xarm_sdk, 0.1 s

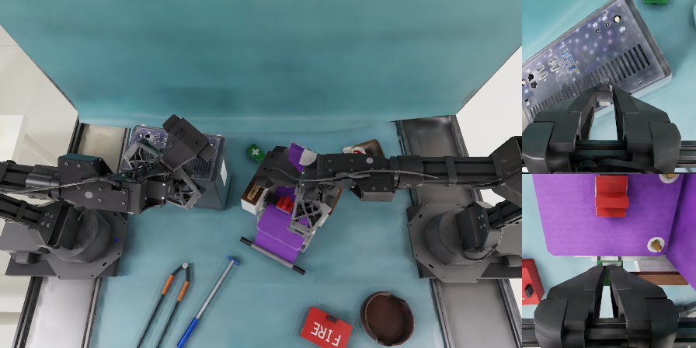R 27 -90 195, 1 -1 -100, 89 -46 1, 0. L 105 187 261, 62 -8 -78, -55 -76 -35, 15. Camera -189 14 860, 42 1 -91, 1 -100 0
right.set_servo_cartesian([26.6, -90.1, 195.0, 179.4, 0.3, 62.7])
right.set_gripper_position(0)
left.set_servo_cartesian([105.5, 187.3, 260.7, -155.8, -30.7, -48.6])
left.set_gripper_position(171)

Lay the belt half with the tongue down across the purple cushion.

right.set_servo_cartesian([37.6, -75.8, 182.9, 179.6, -0.2, 62.4])
left.set_servo_cartesian([169.1, 203.5, 281.9, -160.1, -47.8, -30.7])
left.set_gripper_position(0)
